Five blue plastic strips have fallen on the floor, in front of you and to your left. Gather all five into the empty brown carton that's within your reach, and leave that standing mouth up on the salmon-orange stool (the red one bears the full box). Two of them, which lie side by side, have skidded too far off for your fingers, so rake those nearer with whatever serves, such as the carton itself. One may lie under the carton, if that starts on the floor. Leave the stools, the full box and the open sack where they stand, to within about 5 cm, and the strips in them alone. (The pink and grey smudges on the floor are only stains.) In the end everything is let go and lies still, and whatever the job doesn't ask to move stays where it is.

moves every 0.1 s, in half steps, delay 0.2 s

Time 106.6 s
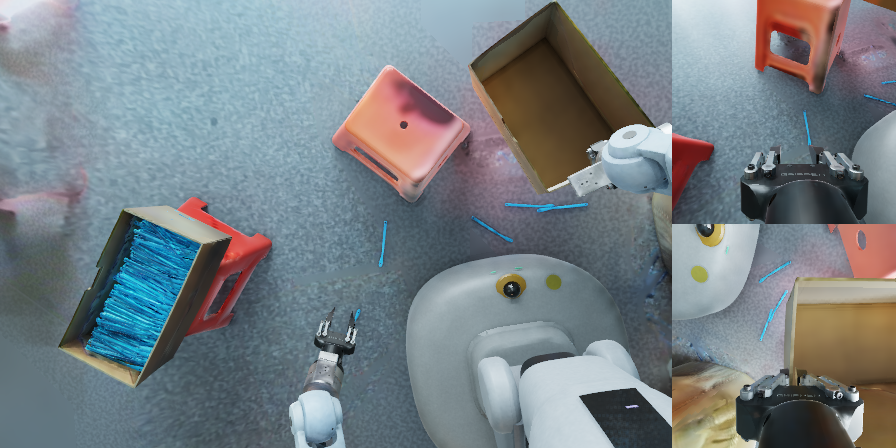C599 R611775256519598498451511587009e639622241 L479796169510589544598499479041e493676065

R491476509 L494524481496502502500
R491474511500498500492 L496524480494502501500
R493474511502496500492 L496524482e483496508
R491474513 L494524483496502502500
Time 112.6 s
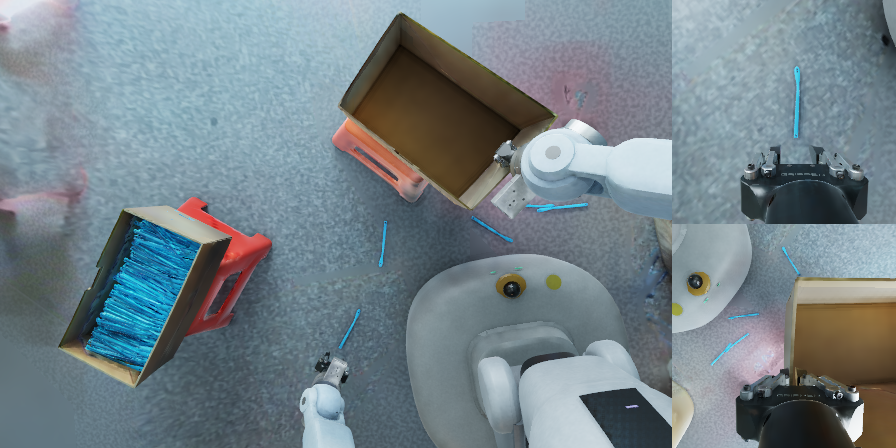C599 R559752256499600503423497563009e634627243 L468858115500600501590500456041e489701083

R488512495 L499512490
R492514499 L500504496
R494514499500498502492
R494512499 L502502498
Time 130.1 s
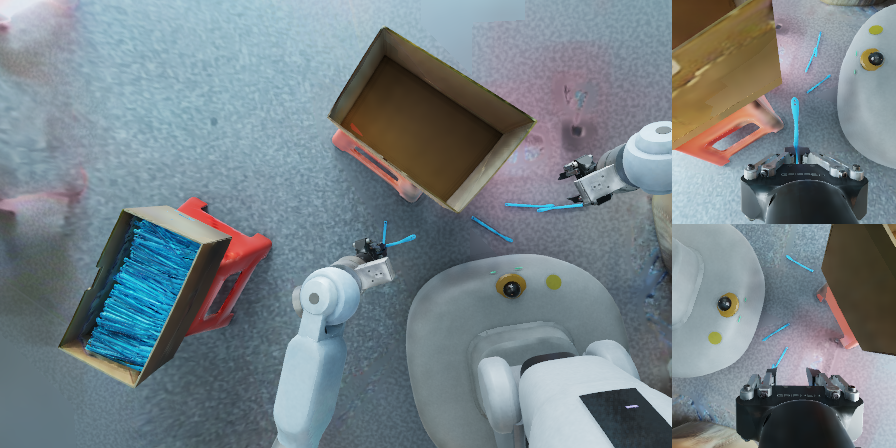C599 R594768244490598482455511589041e663630240 L504772213530594514534503406005e462692115

R506510499 L503482508e483474508
R504510500500502500500 L501484510504504502495
R504514498 L507482513504504500495
R511520495500502498500 L507476515504504500495
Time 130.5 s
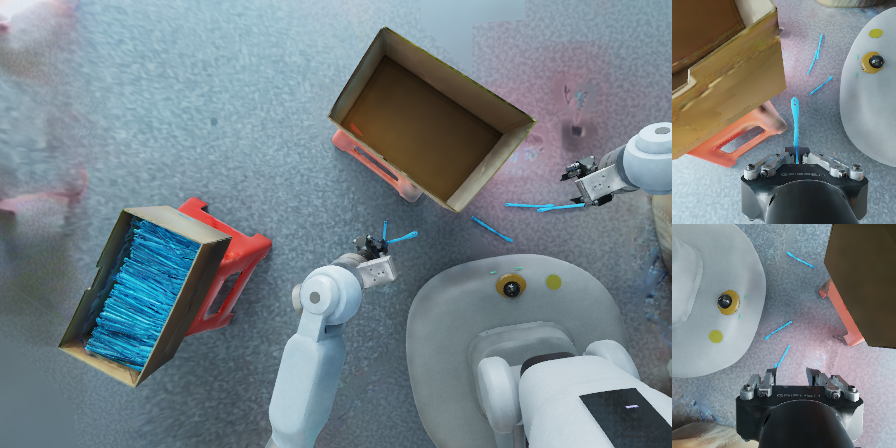C599 R595770244490598482456512589041e662630241 L504768215529594516532506406005e460689117

R511520495 L505476514504504502495
R511518495498502500500 L507476515e487480515
R511518495 L507476515504504500495e487478515
R510518497500502498500e492504503 L502476516506504503495
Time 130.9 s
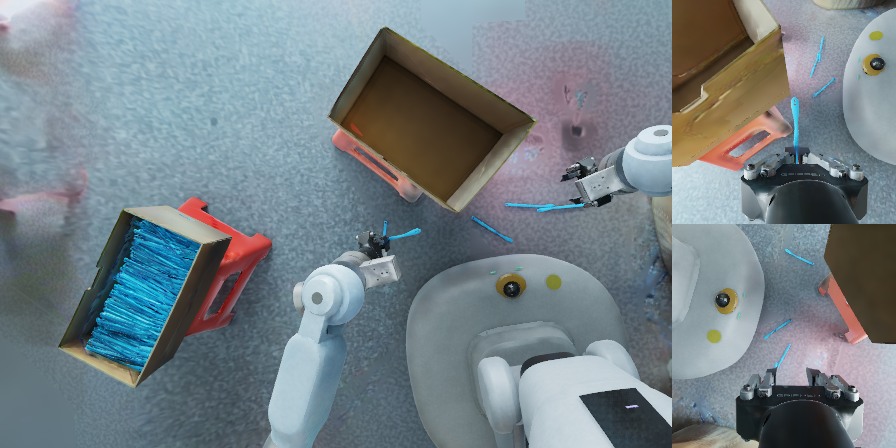C599 R597773243490598482458512590041e662632241 L505764218529594517530508405005e459688118

R508518497500502498500e488502503 L505476514504504502495
R504510498 L505486509
R504510498 L503486512502502502495
R504516496500502500500 L507484515504504502495e491484515
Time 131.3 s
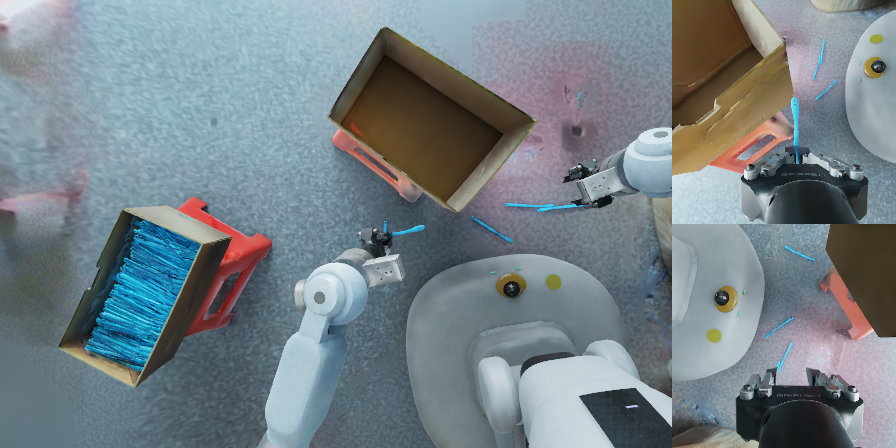C599 R599777242491598482460513591041e661633241 L506759221528594519528511405005e457686121

R509520495 L508478519506504501495e489482515
R511518495498502498500 L504478516504504502495
R509518495 L506478519504504502495
R508518497500502498500 L510478519504504502495
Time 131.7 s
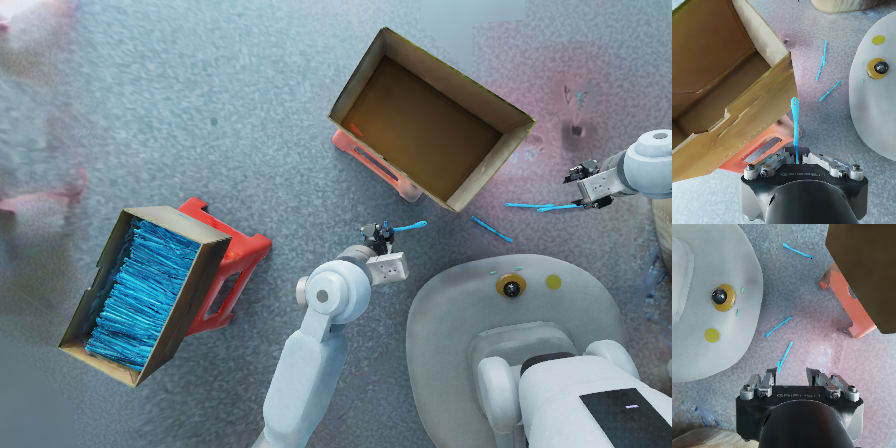C599 R600780242491598482462513592041e661635242 L507754224527594521525514404005e456684124

R509520495 L510478519504504502495
R509520495500502500500e494506503 L510478519506504501495e492486517
R506514497e492502503 L507486513e489478511
R506512497 L503488512502504502495
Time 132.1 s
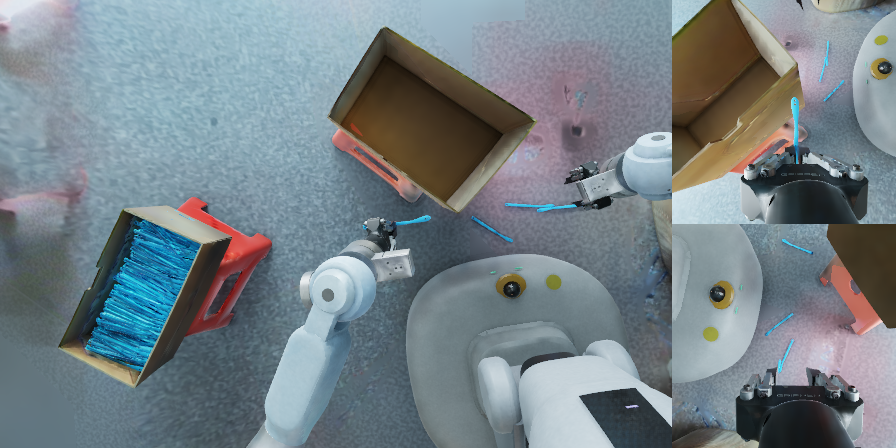C599 R602783241491598482464513592041e661636242 L509750228527593523522518404005e456684127

R504512498500500498500 L508486519504504504495
R508518497 L510484525506504503495
R509520495500502498500 L512484521506504503495
R509520495 L510484521506504503495e496492522
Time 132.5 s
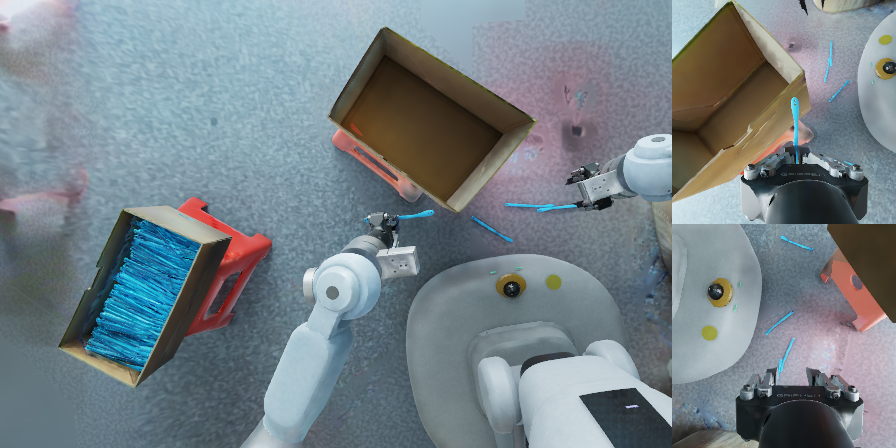C599 R603786241492598482465514593041e660637242 L510747232526593525519520404005e455683130

R509518493498502500500 L512482521504506502495e494488524
R509518495 L506482523504506504495
R508518497500502500500 L508484525506504503495
R504514496 L507490515
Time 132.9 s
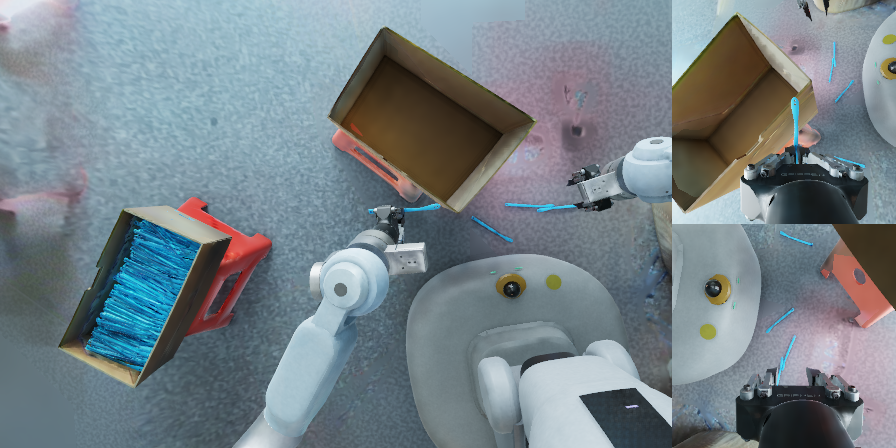C599 R605789240492598482467514593041e660640243 L512743235525593527516524404005e454683134

R504514496500502498500e492506503 L506494517504502502495
R506516497e492506503 L510492523504504502495e498494524
R509518495 L514490525504506502495e498492526
R509518493500502500500 L506490527506504505495
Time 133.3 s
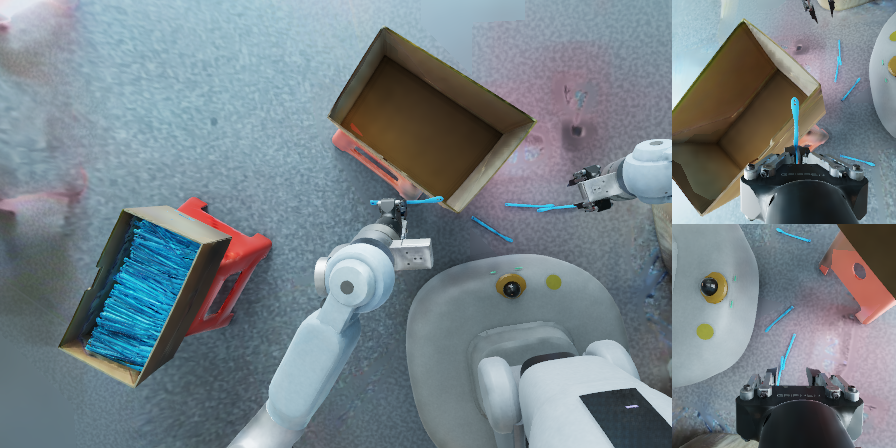C599 R606792240492598483469514594041e660641243 L514741240524592530513527405005e455684138

R507518495 L512492527506504503495
R509518493498502498500 L512492525506504503495
R509520495 L510492525506506505495
R509520495500502498500 L512492525504506504495e499494528
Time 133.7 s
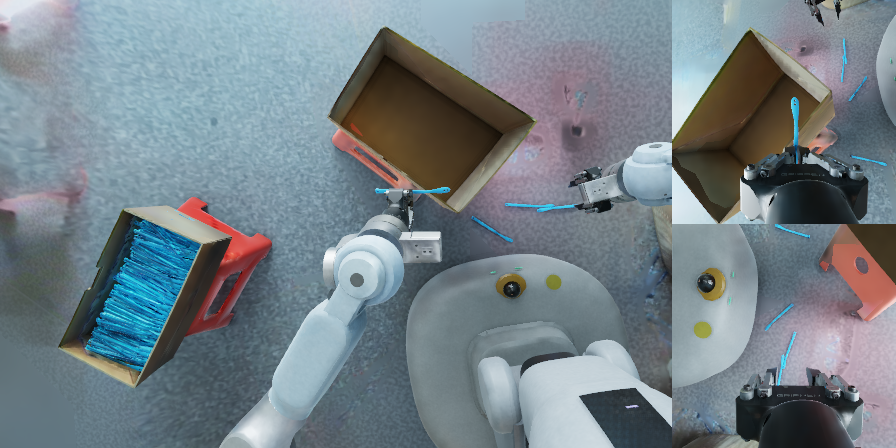C599 R608795239492598483471514595041e660643243 L516739245523592533509532406005e455684143

R505514494 L508494519e496486520
R505512494 L504496520504502502495
R507516495500500500500 L508498525506504505495
R509520495500502500500 L514498527506506505495
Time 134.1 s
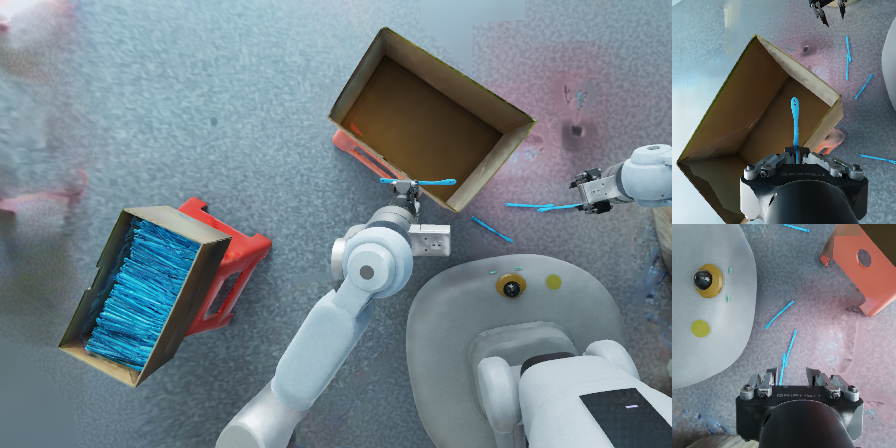C599 R609798238493598483473514595041e660646243 L517737249521591535505534406005e455684148

R509520493 L514498527504506502495
R509518495500502500500e496510502 L510498527504504502495
R509518495e496510502 L510498527504504504495e502492526
R509518493500500498500 L512498527504506504495e502490526
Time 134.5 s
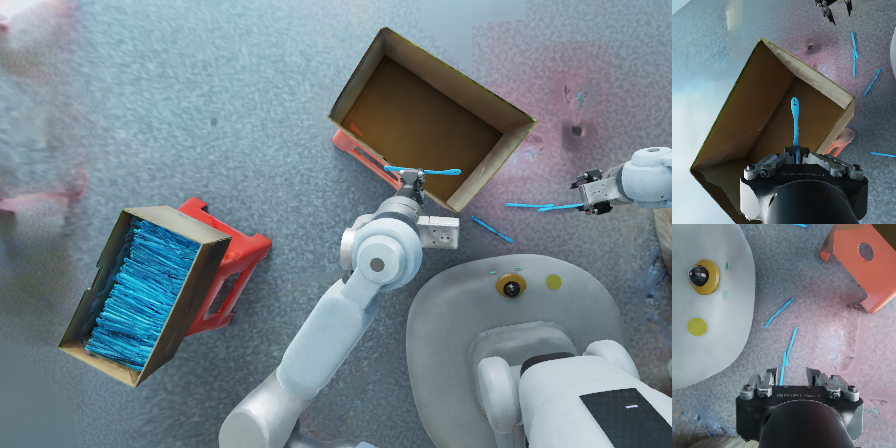C599 R611801238492598484475514596041e660648243 L520736255520590538501538408005e456685152

R507518493500502498500 L511498529506506505495
R505512494 L506500519
R505512494 L506502517502502502495
R507516495500502500500 L508504525504504504495
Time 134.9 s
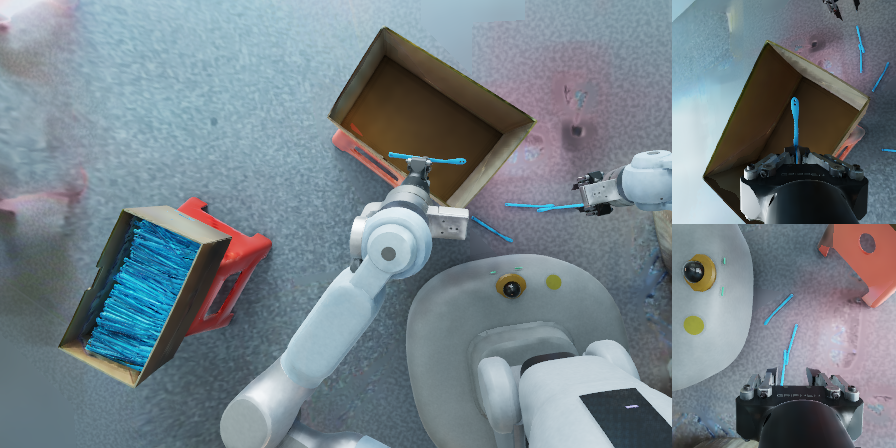C599 R612804237493599484477514596041e660650244 L522736259519590539496541409005e457684157

R509518493 L512506527503506506495
R509518493500502500500 L512506527503506506495e505492529
R509518495 L512504527504506504495e504490526
R509518493500502498500 L509504529504506504495
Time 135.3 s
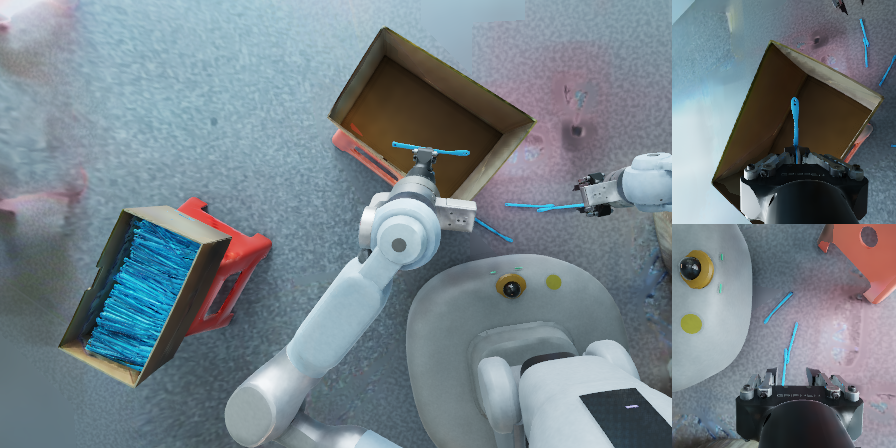C599 R614807237493599485478513597041e660652243 L524736264517589541491543410005e459685162

R509518495 L509506529503506506495
R509518493500502500500 L511506529503506506495
R505514494 L508504519
R507514493 L504508516500504504495
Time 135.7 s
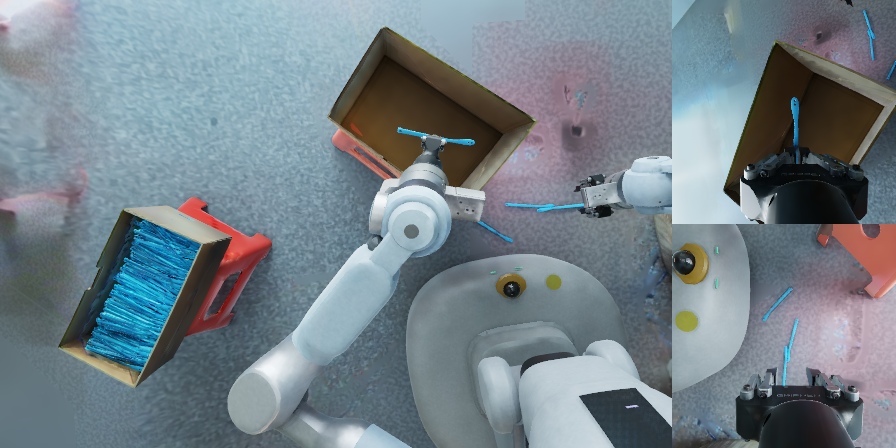C599 R616810236494599486480513597041e661654243 L526737270516589543485545412005e461685167

R507516493500502500500 L504514522501506506495
R511520493 L508516525501508506495
R511520493500502498500 L508516525499508506495e509488529
R511520493502502498500 L508514527499506508495e509486533
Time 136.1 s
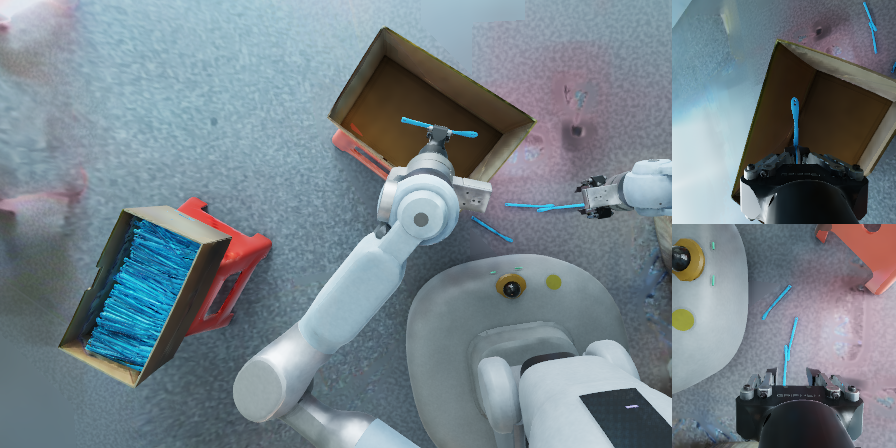C599 R617813235494599486482513598041e662657243 L527739274514589543480545413005e463685171

R511518491 L505514529501506508495
R511518491500502500500 L508516525499508508495
R509516495 L504514520499506506495
R509520493500504500500 L501518514497506506495
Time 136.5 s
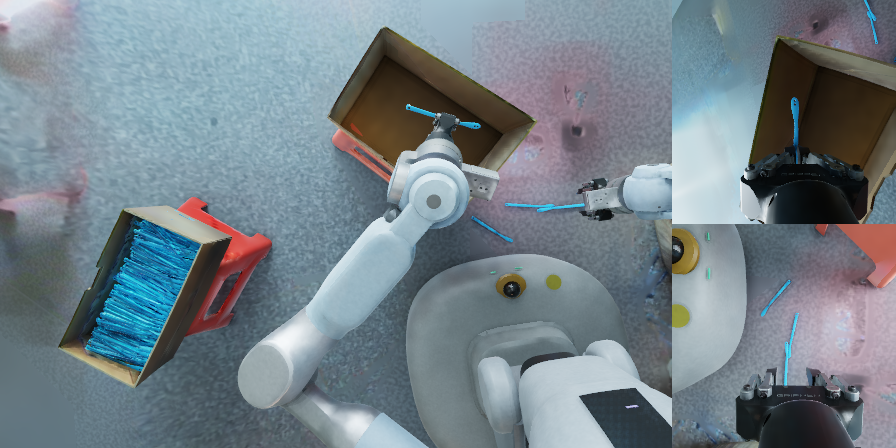C599 R619816234494599488484511598041e662659242 L529741279512590543473544415005e465684176

R511524491 L495526512493508507495
R513526489500504500500 L495530510491508509495e509482529
R515526491 L493528511491508509495e509478529
R515526489502504500500 L493528513493510509495
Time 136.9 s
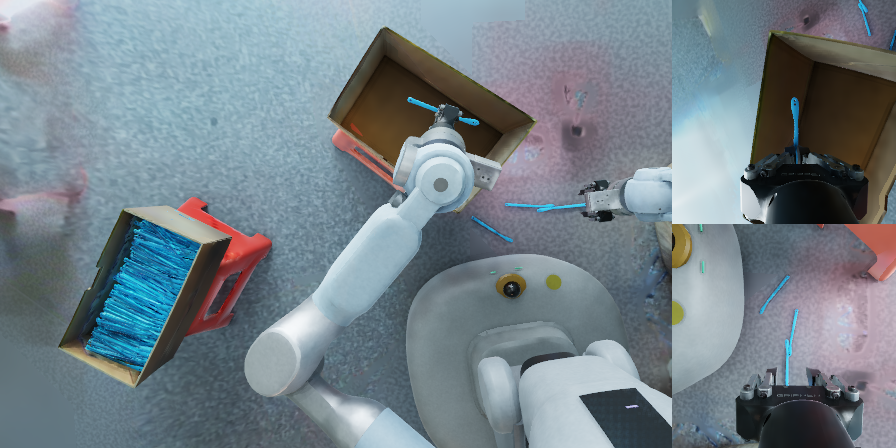C599 R622820233494599489487511599041e663663242 L529746281510592538466539415005e467684181

R511518493 L495520508495506506495
R507516491 L492520499494504503495
R507520495500502500500 L490524497491504505495
R509524493 L488530495489504505495e506482519
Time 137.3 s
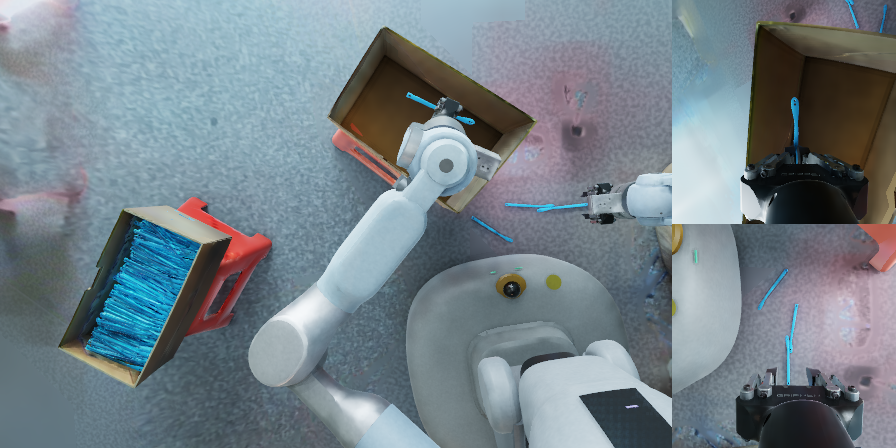C599 R624824232494599490490510599041e665666241 L528750283508594534459534415005e469681185

R509522491500502502500 L490530495489506505495e504478518
R509522493502502502500 L484528499489506507495
R511524491502502500500 L488528495489506505495
R507518493 L490522497494504503495
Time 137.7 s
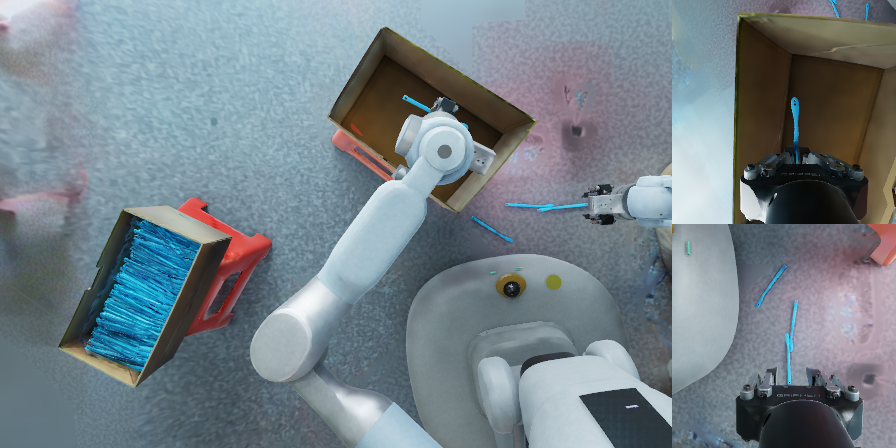C599 R627828232493599491492508599041e665669240 L526755281506596526455526415005e470679188

R505514494500502500500 L488522495494502503495
R504516496 L491526493492502503495e505484513
R505520492500502502500 L491528491492502503495e505480514
R505520492 L486526495493504505495
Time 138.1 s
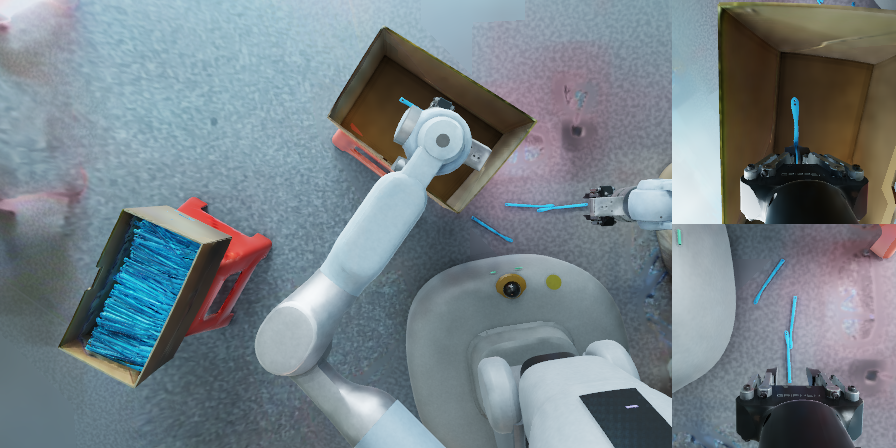C599 R628831231494599492494508599041e666672239 L525760280505598521452520415005e471679190

R507520493502502500500 L489528493492504503495
R507520495e515522489 L489530491492502503495
R505518490500502502500e515522487 L487530491492502503495
R507518493 L489532489492504503495e507490513
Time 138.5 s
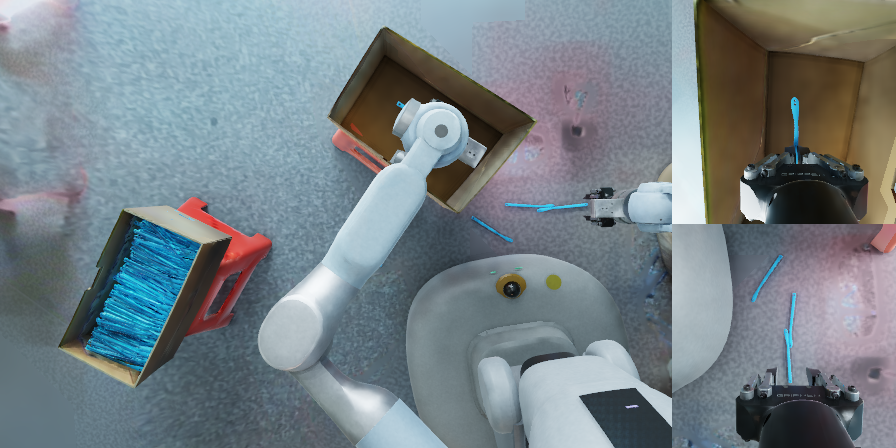C599 R629835230493600493495506600041e666675238 L523764279503599516450516415005e472677192

R505518494 L491530491492502501495e507488513
R502520496502500502500 L488528495494502503495
R501520494 L490528495
R503520492502502502500 L493530493496502502495
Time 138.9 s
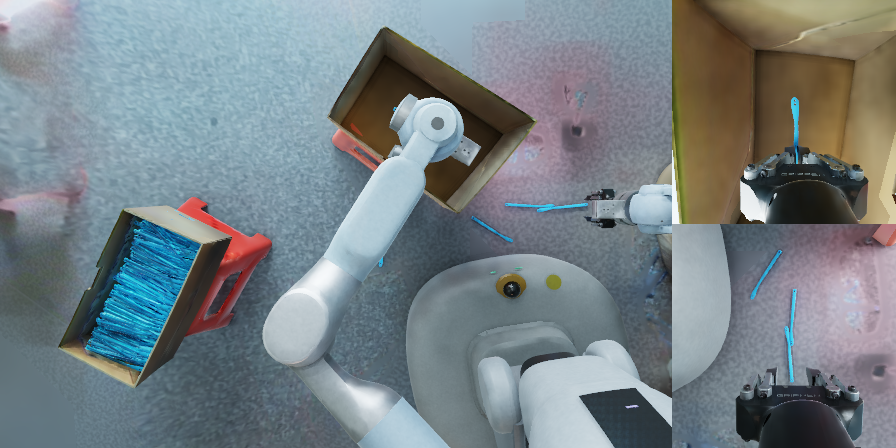C599 R631838230492600494497506600041e668678237 L521770277502599511448510415005e474676194

R503520494 L493534491494502501495
R503520492 L493532493494502501495
R503520494 L493532491494502501495e511496513
R499520494502500502500 L493532493494500501495e509494513
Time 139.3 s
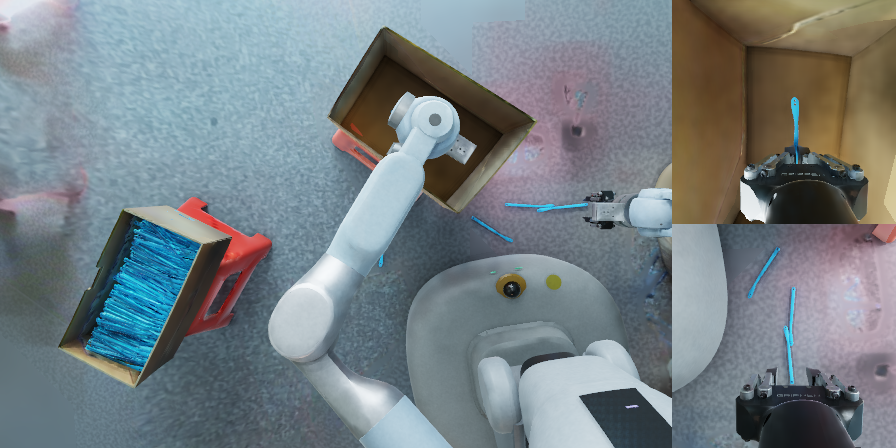C599 R632842229491600495498504600041e668681235 L520776275501600507446506416005e475678195

R499514494e511516489 L490520497
R501514492 L494520499
R500516496 L496526498498502500495
R501520494500500502500 L497534494
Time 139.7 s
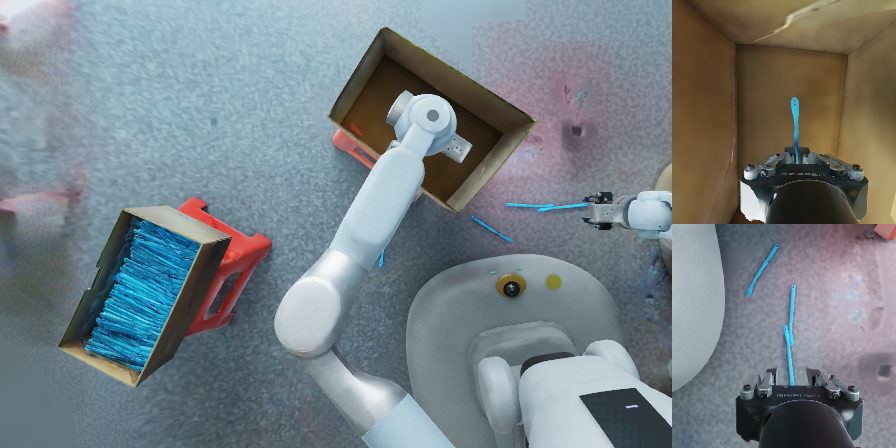C599 R633845229491600497499503600041e668684234 L519781275501600505446504416005e477678196

R497520494 L494534495496500502495
R501520494500500502500 L495532493
R496518496 L496530496
R498518496502500502500 L494528495498500502495
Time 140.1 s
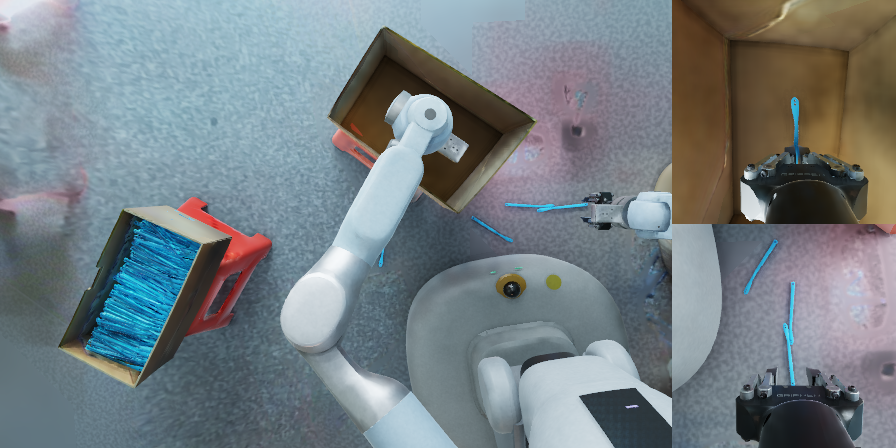C599 R633849228490599497499503600041e668687233 L519787274501600502445502416005e478680197

R499516494 L496526496e511502509
R499514492 L498522498498502500495
R496512496 L494516499
R496512496500500502500 L496512502
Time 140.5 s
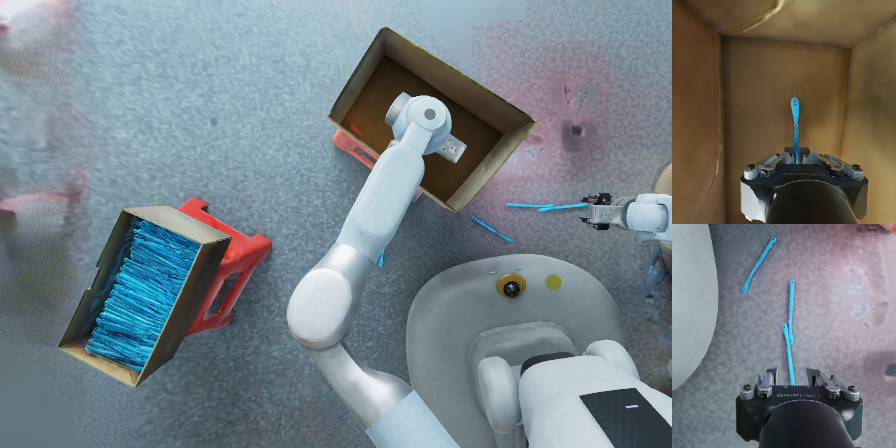C599 R634851228489599498500502600041e668690231 L518792273500600501444501417005e480681198

R497514494e509516487 L498514498
R497516494500498502500 L500514498
R501514494 L500512498
R500514496500500502500 L500510500
